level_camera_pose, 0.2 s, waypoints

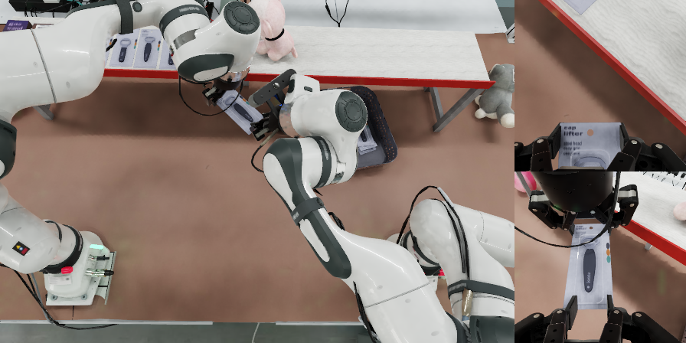R 23 731 460, -42 79 45, 74 1 68, 40. L -83 758 564, -18 96 22, 74 -2 68, 69. Camera 1075, 2 92 40, 100 -2 0
R506683365458579545574501568040 L479690391482596522574498568069

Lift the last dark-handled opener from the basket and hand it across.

R515687365462580547577500564040 L475688397483596523577498564029
